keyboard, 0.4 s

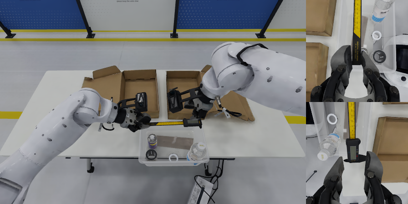R 133 503 307, -22 98 3, -5 -5 100, 41. L -32 567 299, 79 61 5, 6 0 -100, 16. Camera 766, -2 81 58, 100 2 0

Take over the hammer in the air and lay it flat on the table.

L> a32 s2 x16
